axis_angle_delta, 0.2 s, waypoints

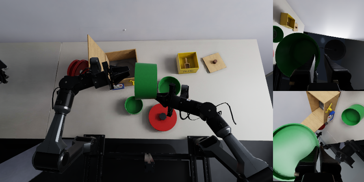R 207 -49 304, 39 86 -33, -65 0 -76, 5. L 270 78 434, 36 -93 -11, 18 -4 98, 24. Camera -1 1 1031, 30 5 -95, 1 -100 -5

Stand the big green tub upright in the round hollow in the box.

right position: 0.0 0.0 -0.1; rotation: -0.21 0.15 0.97 0.7; gripper: 0.0
left position: 0.4 -2.2 -0.2; rotation: 0.82 0.11 -0.57 0.3; gripper: 2.4
